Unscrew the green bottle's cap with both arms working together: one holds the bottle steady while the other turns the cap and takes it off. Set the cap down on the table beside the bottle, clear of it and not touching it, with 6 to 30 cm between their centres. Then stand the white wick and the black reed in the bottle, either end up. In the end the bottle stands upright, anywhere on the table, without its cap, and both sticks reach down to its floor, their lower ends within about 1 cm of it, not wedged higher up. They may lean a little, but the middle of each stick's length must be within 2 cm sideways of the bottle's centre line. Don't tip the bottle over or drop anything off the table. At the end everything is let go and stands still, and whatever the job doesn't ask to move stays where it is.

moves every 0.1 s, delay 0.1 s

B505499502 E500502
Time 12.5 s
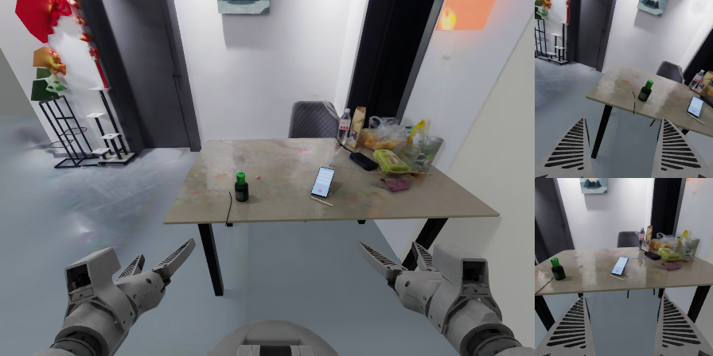C534 R570603337500536593600502499119e549562175 L440607335499540592594470514118e457560173 E500533

B509498506
B514497509
B519496509
B521495511
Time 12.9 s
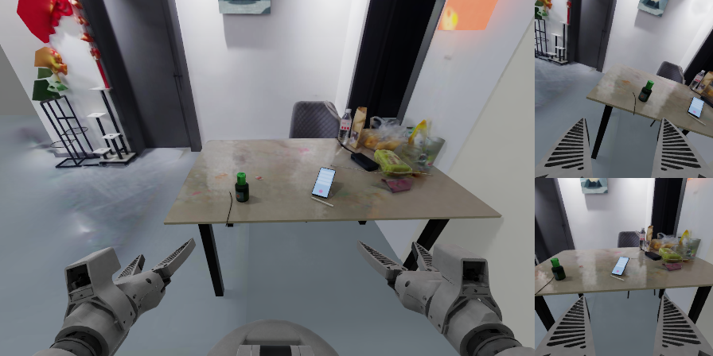C534 R570603338500536593600502500119e549562176 L440607335499540592594470514118e457560173 E500533

B522494511
B522494511
B522494510
B522494510
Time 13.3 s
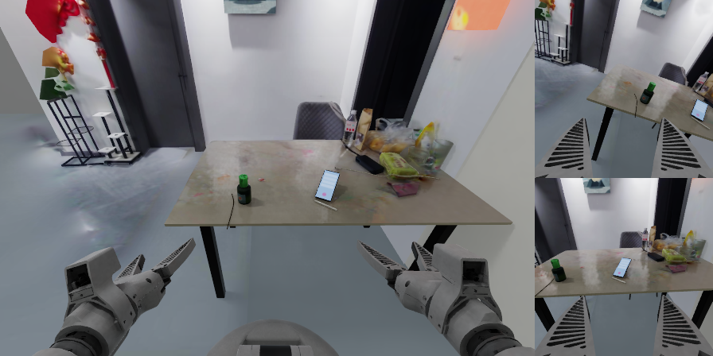C534 R571603334501536593600502498119e548561172 L441606333500540592595470513118e456559171 E500533

B522494510
B523494511
B523494511
B523494511
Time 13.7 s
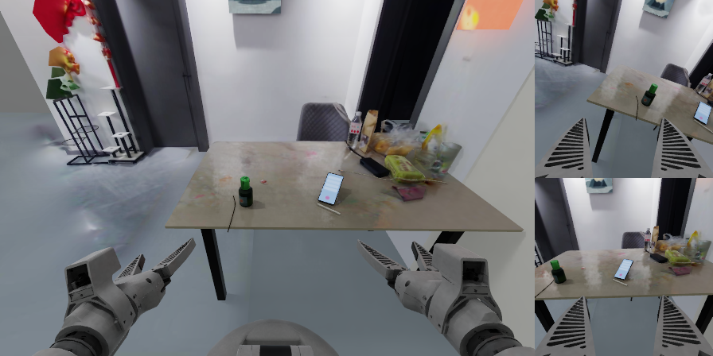C534 R572604338500536593600502500119e551563176 L442608335499540592594470514118e459561173 E500533

B522494511
B522493510
B522493510
B522493510
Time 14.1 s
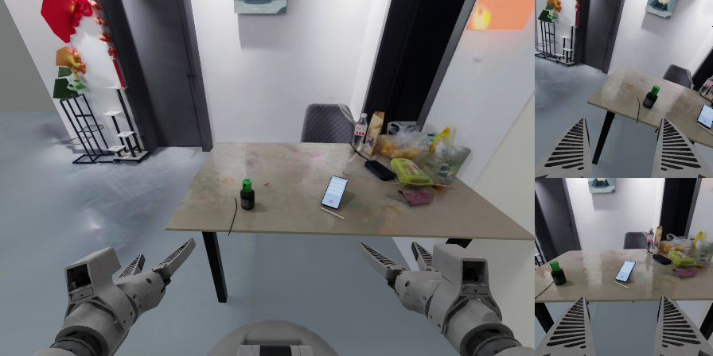C534 R570607336500536593600502499119e548566175 L440610335499540592595470513118e456564173 E500533

B522494511
B522494511
B522494511
B522494511
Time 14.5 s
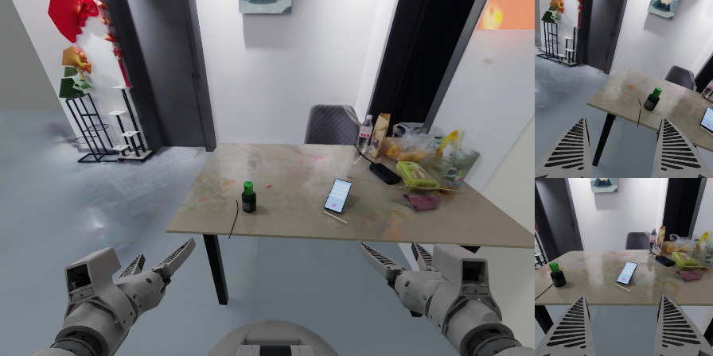C533 R569604338500536593600502499119e548563176 L439608336499540592594470514118e455561174 E500533

B522494511
B522494510
B522494510
B522494510
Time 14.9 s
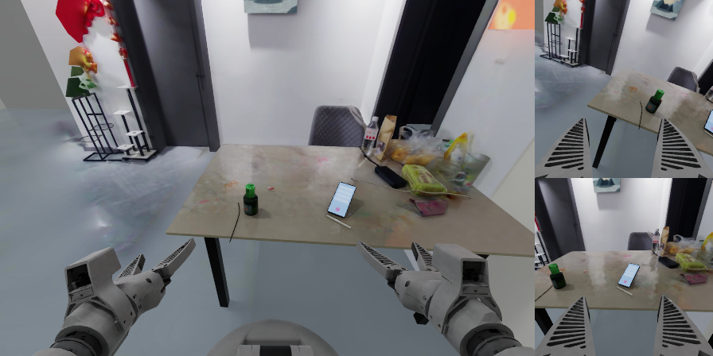C534 R569605335500536593600502499119e547564173 L439608333500540592595470513118e454562171 E500533

B522493511
B522493511
B522493511
B522494511
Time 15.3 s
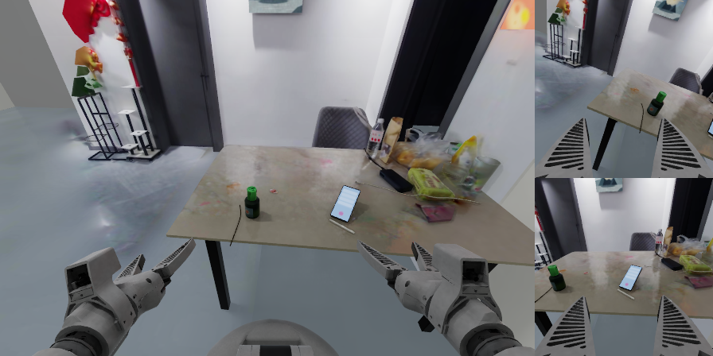C534 R573600333502536593600502497119e548558171 L443603334502540592595470511118e455556172 E500533

B523494510
B523494510
B522494510
B522493511
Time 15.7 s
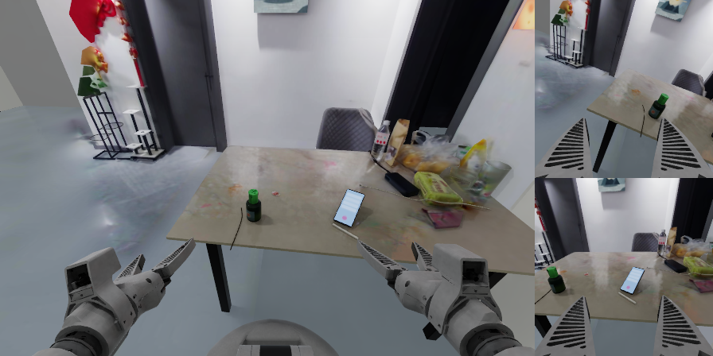C533 R569605337500536593600502500119e548564174 L439609334499540592594470514118e456562172 E500533

B522493511
B522493511
B522494511
B522494510
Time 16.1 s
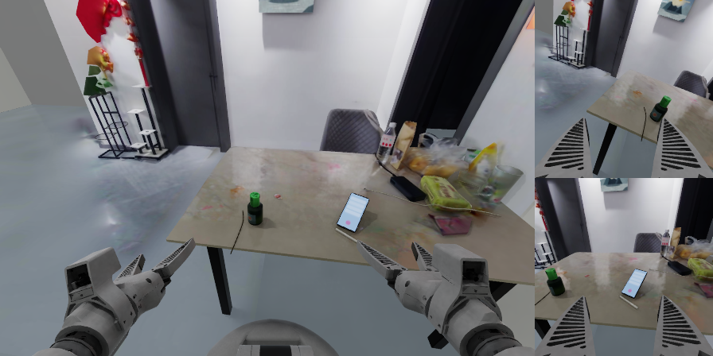C534 R570606335500536593600502499119e548564173 L440609334500540592595470513118e456562172 E500533

B522494510
B522494510
B522494511
B522493511
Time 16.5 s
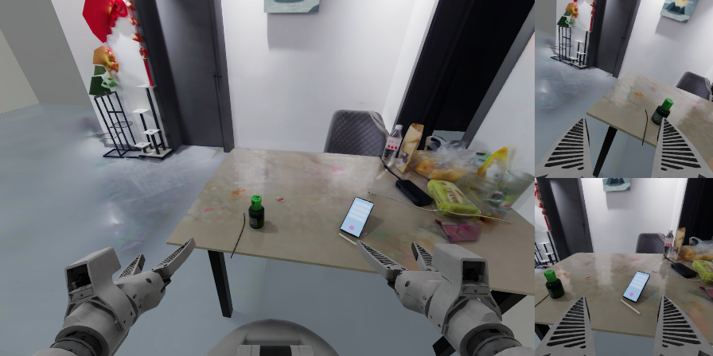C534 R574604334501536593600502499119e552562172 L444607333500540592595470513118e459560171 E500533

B522493511
B522493511
B522494510
B522494510
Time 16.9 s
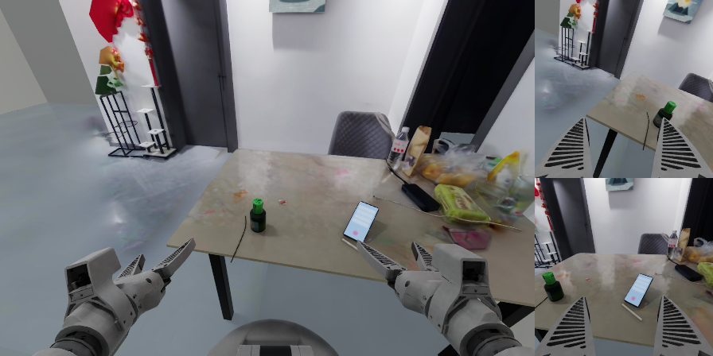C534 R572605336500536593600502500119e551563174 L442608333499540592594470514118e459561171 E500533

B522494510
B522494511
B522494511
B522494511
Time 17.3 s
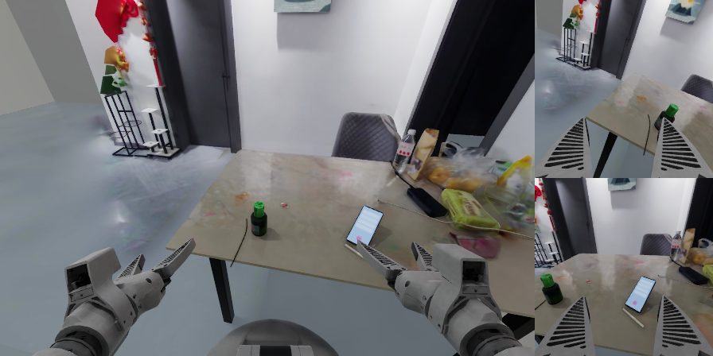C534 R568601338500536593600502500119e547559176 L438604335499540592594470514118e455557173 E500533

B522494511
B522494511
B522495510
B522495510
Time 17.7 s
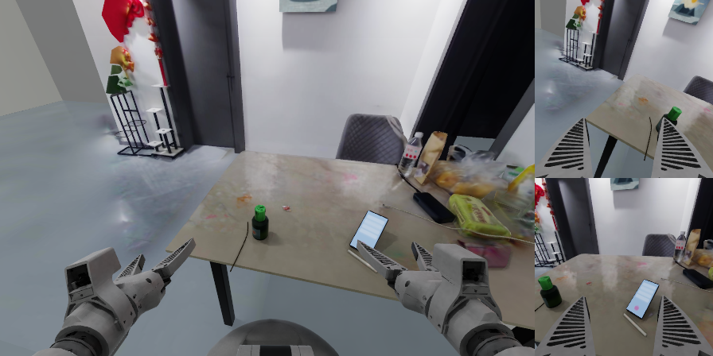C534 R568604335501536593600502499119e545563173 L438608334500540592595470513118e453561172 E500533

B522495510
B522495511
B523495511
B523496511
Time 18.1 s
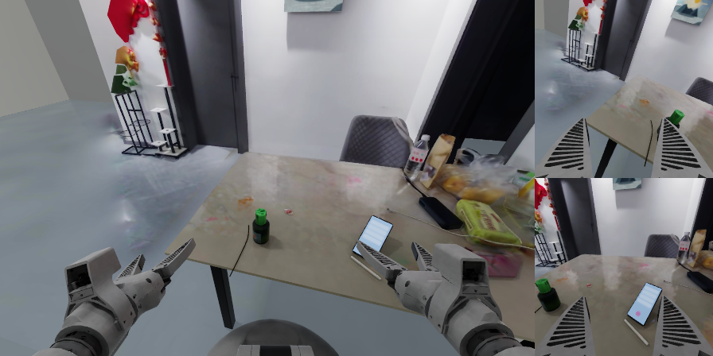C534 R572603335500536593600502499119e550562173 L442607333500540592595470513118e458560171 E500533

B523496511
B523497510
B523497510
B523497510
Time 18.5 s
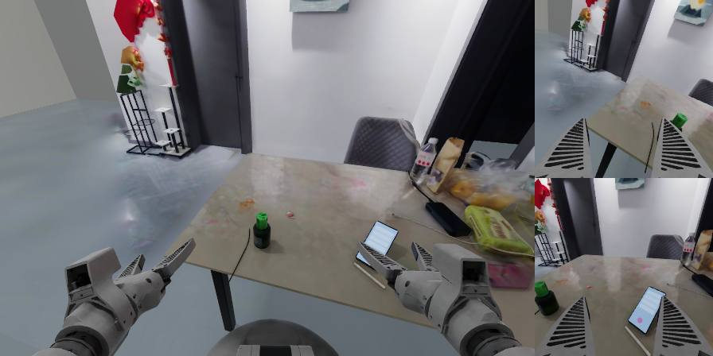C533 R570601338500536593600502499119e548560176 L440605336499540592594470514118e456558174 E500533

B523497511
B523497511
B523497511
B518497508
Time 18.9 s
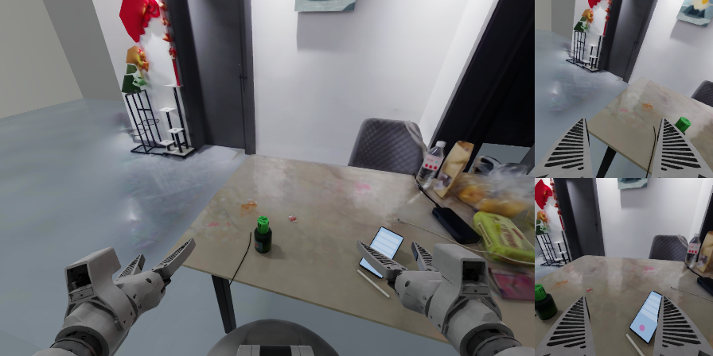C534 R571606336501536593600502498119e548565174 L441610335500540592595470513118e455563173 E500533

B513498504
B508499502
hold
hold
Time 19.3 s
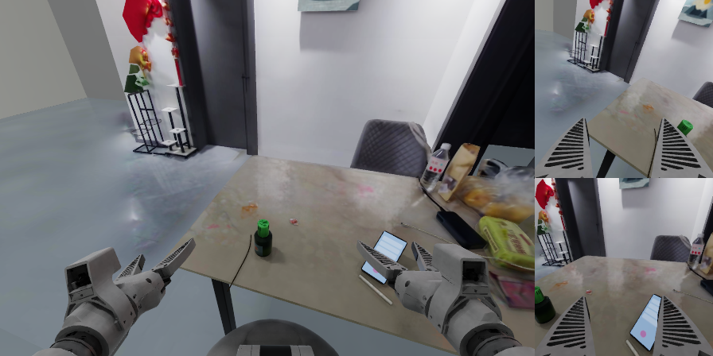C533 R569607338500536593600502499119e548567176 L439610336499540592595470514118e455564174 E500533

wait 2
R492502508497492499496 L506505504501504501500
R484505515494485499496 L511509508502509502500
R479501521494481499492 L513510510503511502500e461511505
R477500523495480498495 L515508512504511501500e457510506
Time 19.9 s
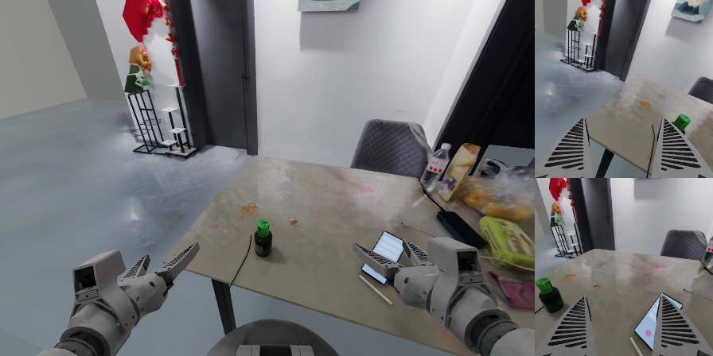C534 R565608339488542590599501512114e554575181 L441612336506539592596471506118e450564174 E500533

R476499523496480496492 L515510511504511503500
R477499523496481496495 L515509512504511502500
R477500522496481495492 L514509512504511502494
R477500522497480494500e560514562 L514509512504511502494
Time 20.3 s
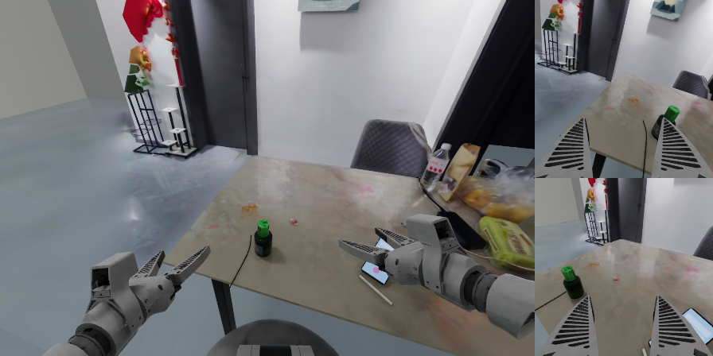C534 R555610347467550580592500538104e575592203 L447617340518536592596474491117e437569177 E500533

R477500521497480493493e560503560 L514509511504511503500
R479500520497481492500 L513509511504511503500
R476500518498481491492 L513509512504511503500
R476500518498481491495 L513509512503510503500
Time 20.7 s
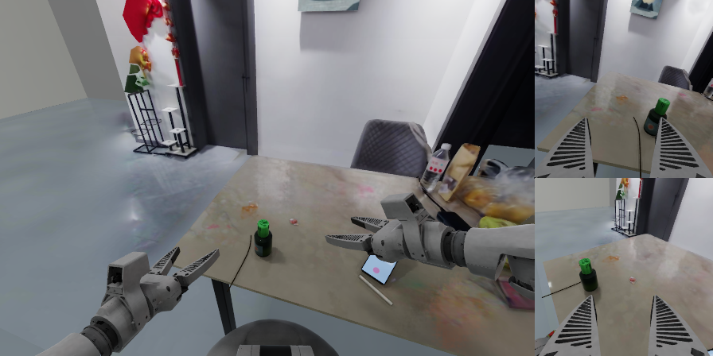C534 R546611354452558566579495562094e596594227 L453621344531533589594477475113e429575183 E500533

R475500518498482490492 L513508512503510502500
R477499519498482489495 L514508511504511502500
R477497518499483489492e530466566 L513509511504511503495
R479494520499483488495e524462566 L513509512504511503495
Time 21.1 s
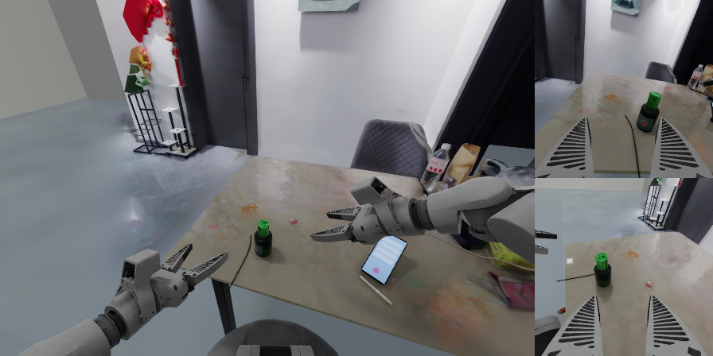C534 R534614359444567549559490580084e608587251 L458626348543531585590481461112e422580191 E500533

R480492522500484487492 L515509512504511502495
R480488524501485487495 L515509512504511502500
R480486524502486487493 L515509511504511502500
R478484524502486487500 L515508511504511503500
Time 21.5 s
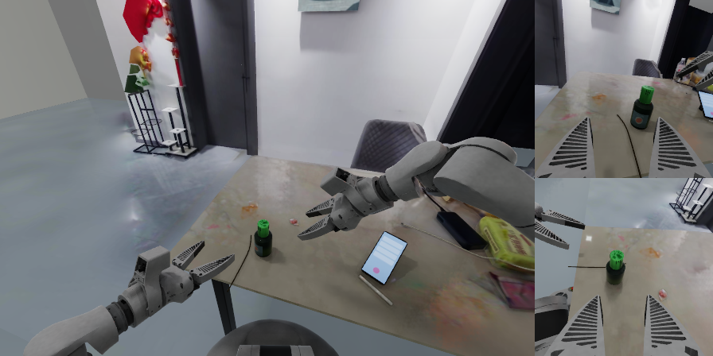C534 R525617361446578533538487591075e613576273 L463630351553529580585484449106e416584199 E500533

R475484523501486486492e480461566 L515508511504511503500
R473482522500486486495e474458564 L515508512504511502500
R473480522501487486494 L515508512503511502500
R471482519500488486500 L515508512503511503500
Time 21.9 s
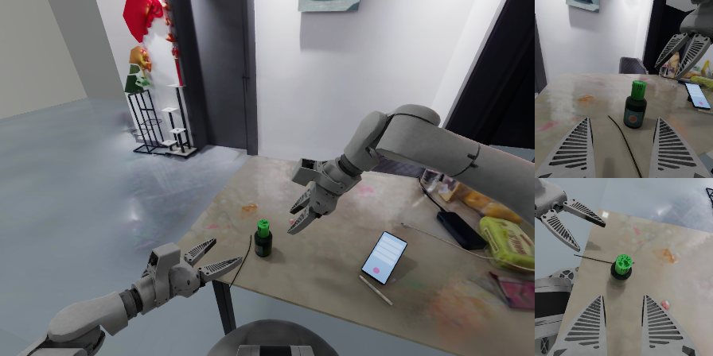C534 R515617366460590519514486598065e604560300 L469635355565527571576489435106e410588212 E500533

R469487513498488485500 L515508511504511503494
R469488512498488485500e452448543 L514507511504511502494
R478488509500492491500e470460526 L508503508503507501500
R480487509501493493500 L507502508503506502500
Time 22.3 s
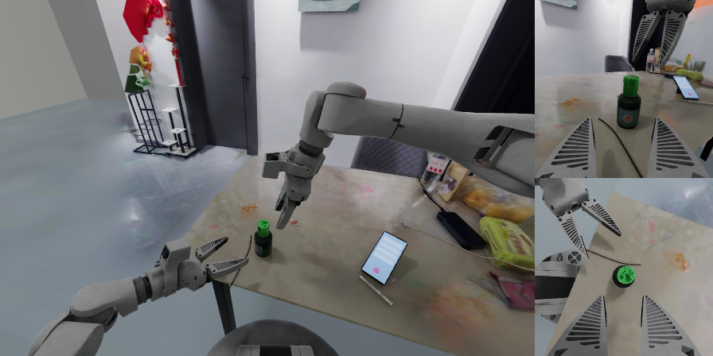C534 R505616370476597509496490599062e588545317 L475639359573527563566494425100e407591224 E500533

R482496504498493491500 L510504506503507502500
R481497502498493491500 L510504506502506501500
R485496503500495494500e474473509 L506501505502504501500
R489500500499496495500e478474507 L506501503502504501500
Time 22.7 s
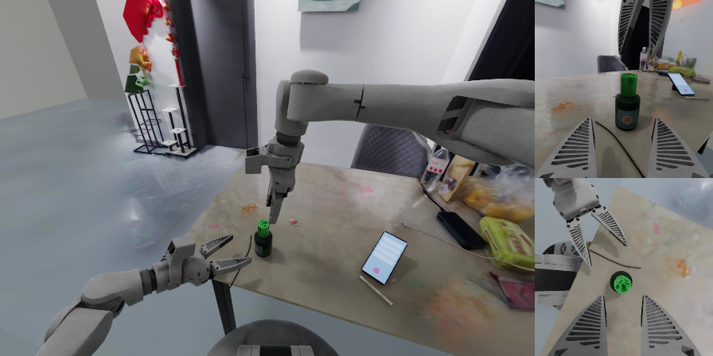C534 R500615371487599505488494599062e576535323 L478641361577526558561496421100e406592231 E500533

R490498503499496495500 L507501503502504501500
R490499502499496495500 L507501503501504501500
R492502499498496495500 L505501502501504501500
R494502500499497496500e482484502 L505501502501503501500
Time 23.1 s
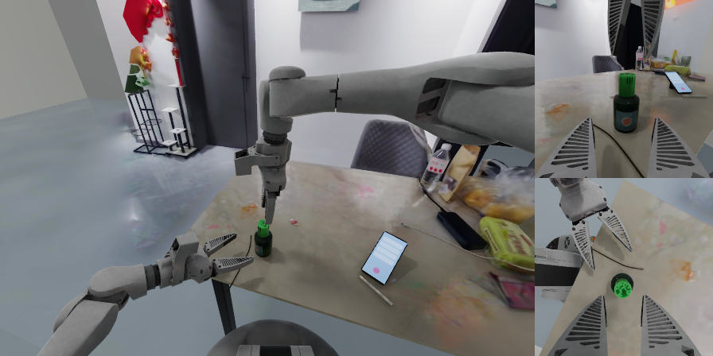C534 R497615371494600502483497599062e568528325 L480641363580527554557498418100e406592235 E500533

R494502499499497496500e483482501 L505501502501503500500
R492499502500497496500 L505501501502503500500
R492500501500497497500 L504500501502503501500
R496501498 L504499500
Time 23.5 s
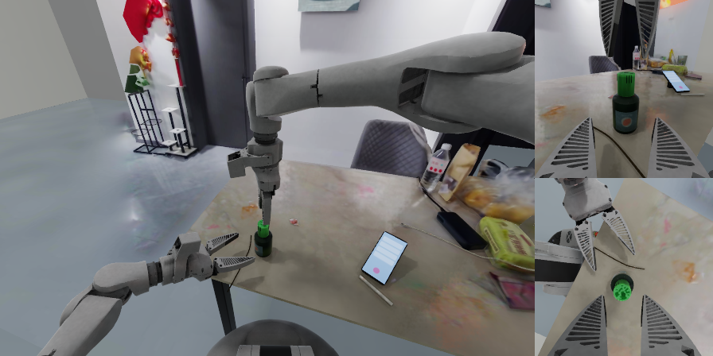C534 R495616371499600501481499598062e561524325 L481642364581526552554499416100e406593238 E500533

Re498493500 L502499499
Re499493500 L502500498
R498499501 L502500498
L502500498
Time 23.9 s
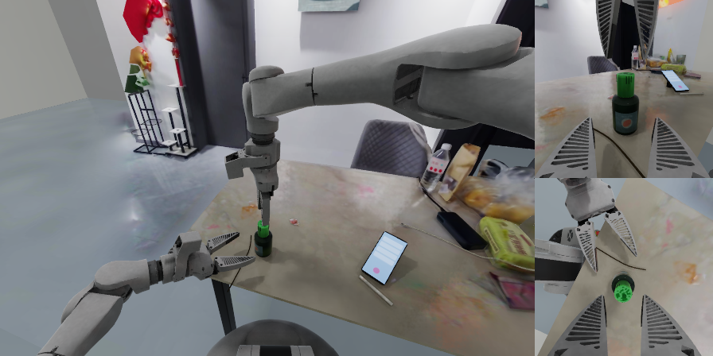C534 R495616371500600500480500598062e560522325 L481642364581526552553500416100e406593239 E500533

L501500499
L501500499
hold
hold
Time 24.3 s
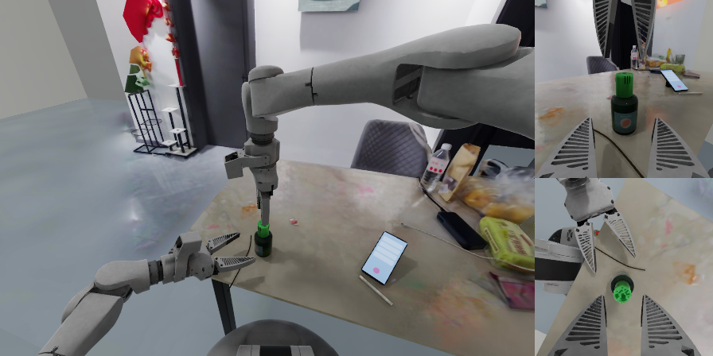C534 R494616371500600501479499598062e559522325 L482642364582526551553500415100e406593239 E500533

hold
hold
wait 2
R501509500500500500495 L510503506
R501519499500500500495 L519506511
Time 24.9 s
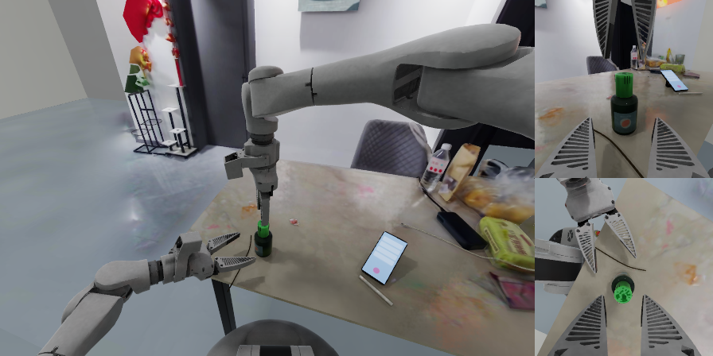C534 R494617371500600501479499598061e559523325 L483642364582527551553500415100e406593240 E500533

R501525498499500500493 L521505515500499499489
R501522497 L517504515500499499489
R501518499e499502500 L513504512500499500495
R501511500e499496500 L506502508
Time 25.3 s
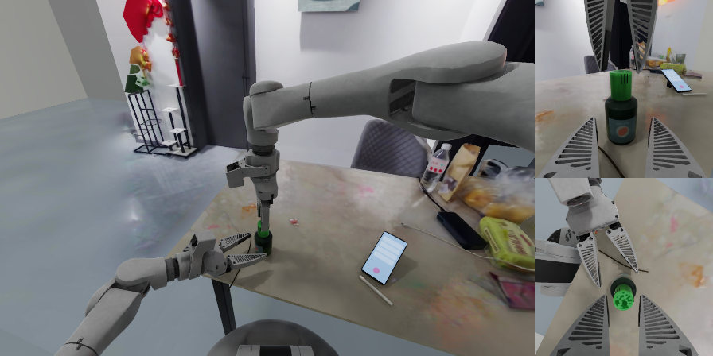C534 R495625371500600500479500598053e559526325 L491645368582526551552500415088e409595244 E500533

R499505501 L505502507499499500491
R499506501 L506503507499499500491
R500508499 L507503507499499500495
R500508498 L505503506
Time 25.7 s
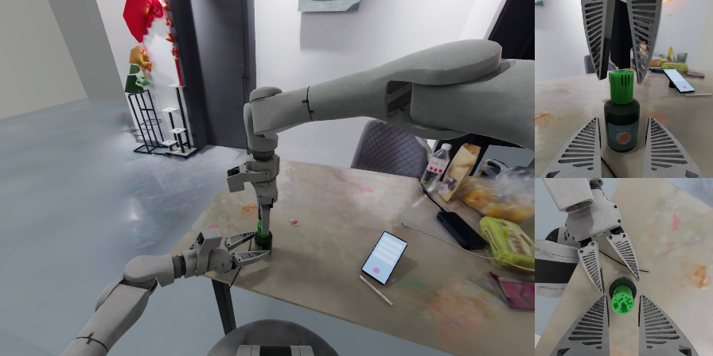C534 R495627371500600500479500598053e559526325 L494645370582526551553500415079e411596246 E500533

R500507499 L504502505
R500507499 L503502504
R501507499e499498500 L503502504
R501507499e499497500 L503503505
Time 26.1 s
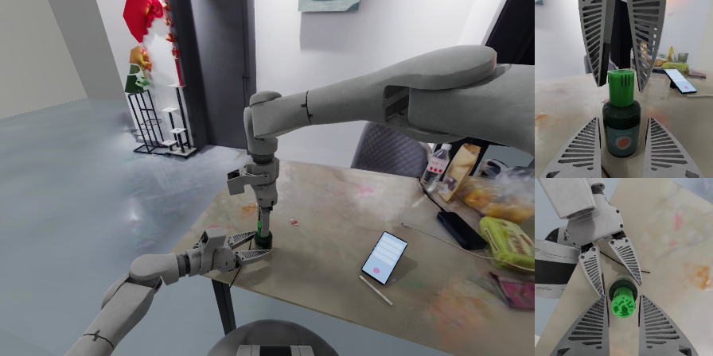C534 R495630371500600500479500598053e559527325 L496646371582527551553500415079e412597247 E500533

R499502501 L502503504
R499500501500500500478 L501501503500500499466
R500500500500500500478 L500501502500500500466
R500501500500500500489 L500499501500500500482
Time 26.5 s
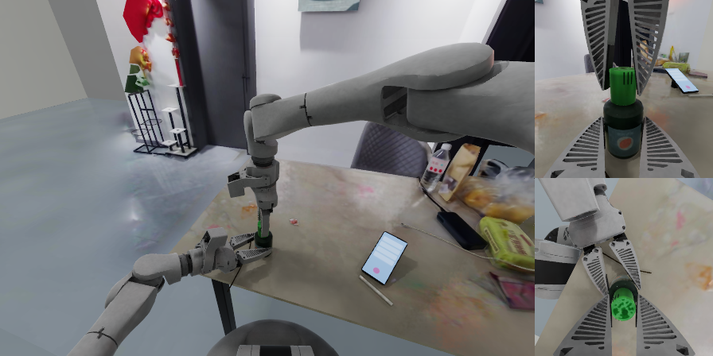C534 R495631371500600500479500598042e558527325 L496647372582527551553500415063e412597248 E500533

R500501500500500500490 L500499501500500500483
R500500499500500500490 L500499501500500500483
L500499501500500500483
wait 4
R500500499500490500490
R500499499500480500490
R500497499500475500490
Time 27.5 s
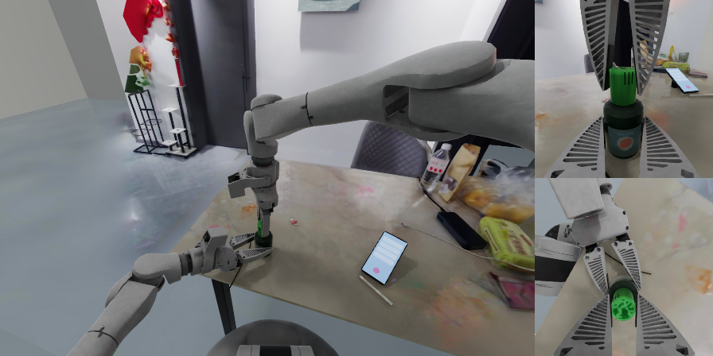C534 R495631371500600500471500596042e559526325 L496647372582527551553500415063e412597249 E500533

R500496499500475500490
R500494499500475500490
R500495499500475500490
R500497499499475500490
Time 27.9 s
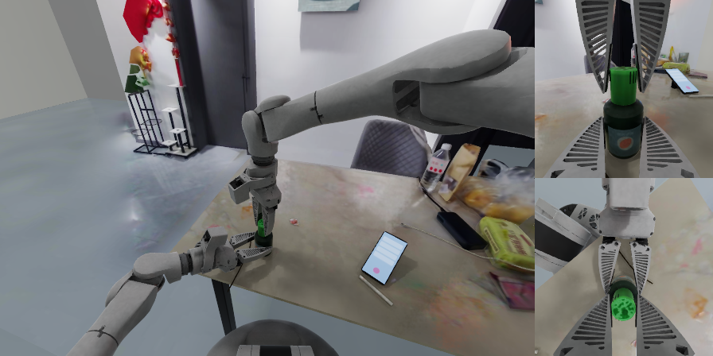C534 R495630371500600501443499582042e562524325 L496646372582527551553500415063e412597249 E500533

R499498499499475500490e501491500 L499502499
R499499499500475500490e499491500 L499502499
R498497500500475500490 L499502500
R499496500500475500490
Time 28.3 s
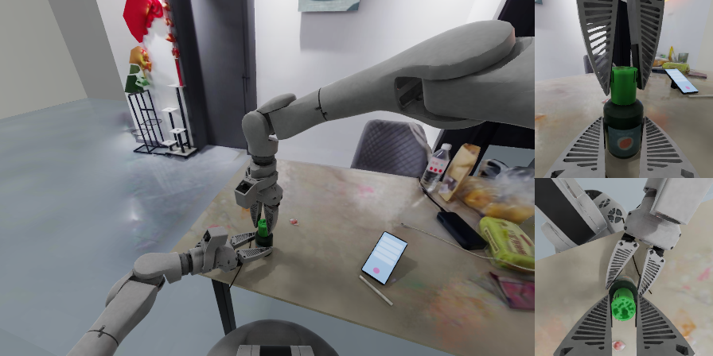C534 R495630371500600500416500554042e563521325 L497646372582526551553500415063e412597249 E500533

R499497500500475500490
R499500499500475501490 L499503499
R499502499500475501490e492499500 L499504499
R499502499500476500490e489500500 L499504499
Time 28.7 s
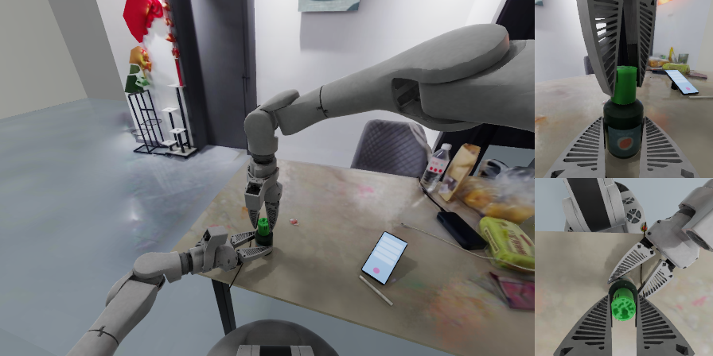C534 R495630371500600500403500522042e562522325 L497646372582526551553500415063e412597249 E500533

R498497500500475499490
R499497500500475500490
R499498500500475500490
R499497500500476500490
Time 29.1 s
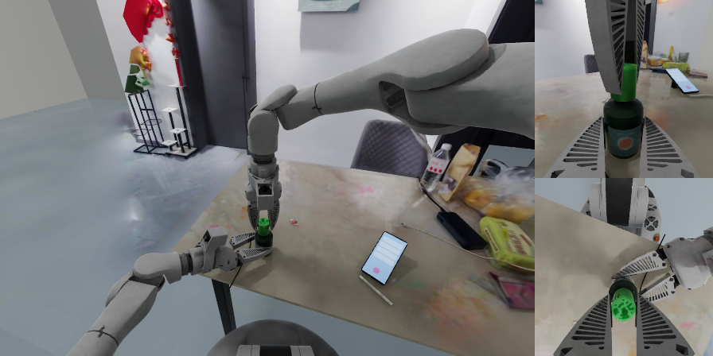C534 R495629371500600500401500487042e558523325 L496647372582527551553500415063e412597249 E500533

R499497500500475500490
R499498500500485500490
R499498499500496500490
R499497500
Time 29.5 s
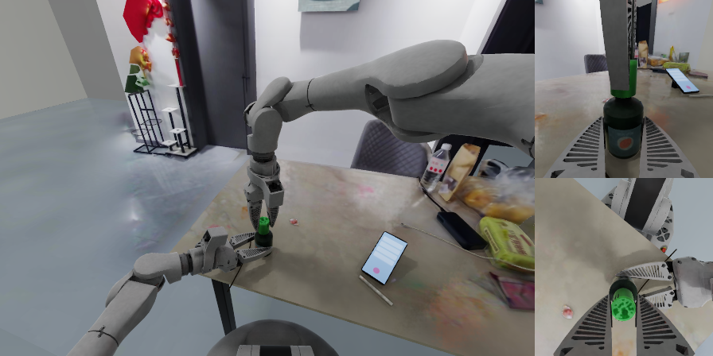C534 R495628371500600500407500463042e553526325 L496647372582527551553500415063e412597249 E500533

R499495500
R500500500
R500500500
hold
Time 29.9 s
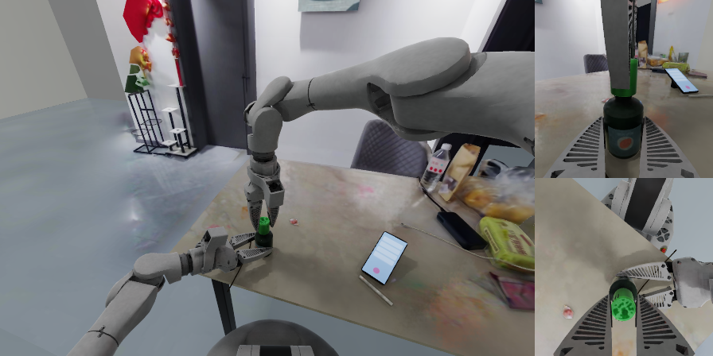C534 R495628370500600500407500463042e554525325 L497647372582527551553500415063e412597249 E500533

hold
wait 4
R499495501
R499491501
R512490492500498500490
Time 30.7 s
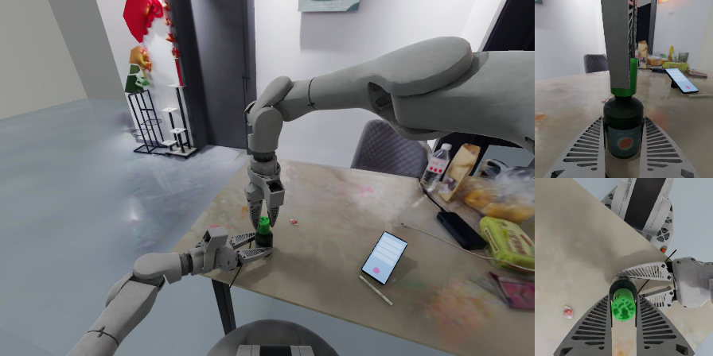C534 R495627371500600500407500463042e555524325 L497647372582527551553500415063e412597249 E500533

R525491485499497500490
R529492487500497501490
R528504490501497500490
R528515489500497500490
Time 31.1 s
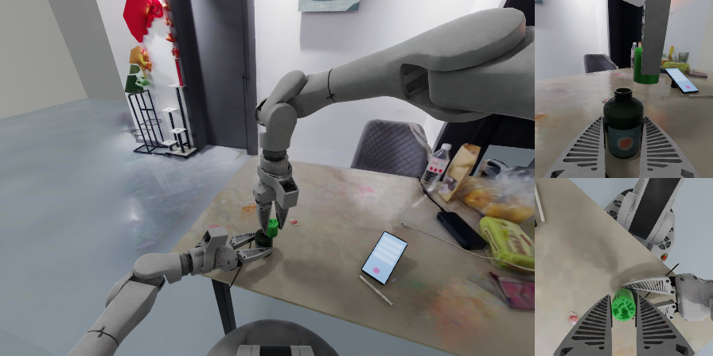C534 R503625364499600499409499458042e565519325 L497647372582527551553500415063e412597249 E500533

R529521487500496500490
R521515491
R516521491499499500490e519515497
R517528492500498500490e518521497
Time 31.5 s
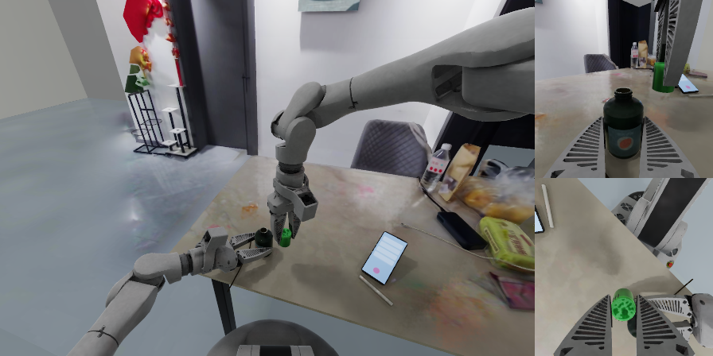C534 R512631360499600499412499453042e575519324 L497647372582527551553500415063e412597249 E500533

R518533490500498500490
R511524492
R506521495500499500490
R504521498
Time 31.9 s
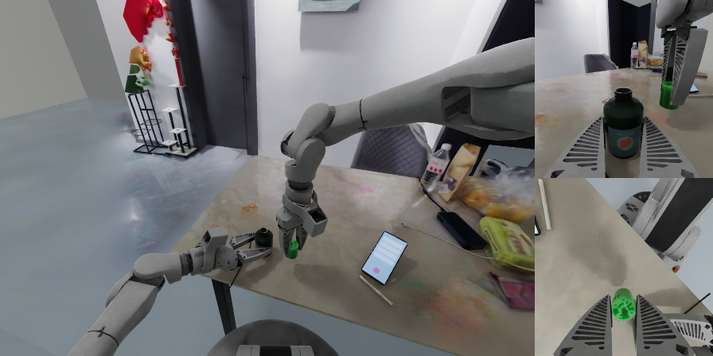C534 R517641357500600499413499451042e580525323 L497647372582527551553500415063e412597249 E500533

R504521497
R504518498
R503515499
R503513500
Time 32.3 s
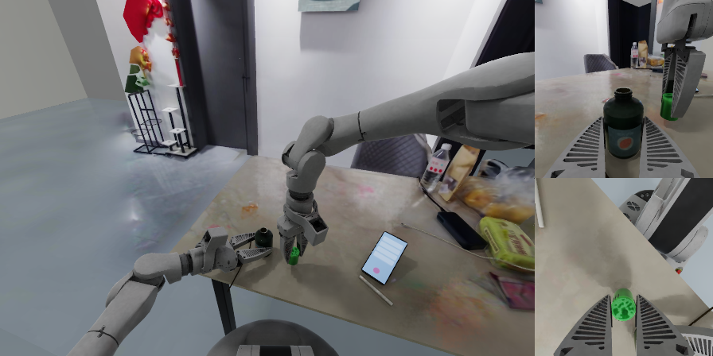C534 R518647356500600499413499450042e581529322 L497647372582527551553500415063e412597249 E500533

R503511500500500500490
R503509500
R503508500
R503508500
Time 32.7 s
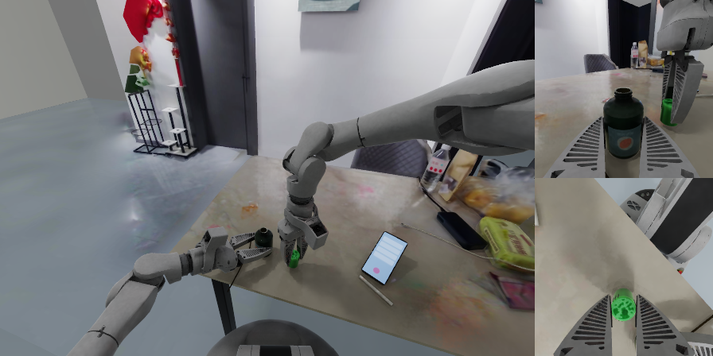C534 R519650356499600499414499450042e581531322 L497647372582527551553500415063e412597249 E500533

R503508500501500499490
R502507500
R502505500500500499514
R503504501500500499513
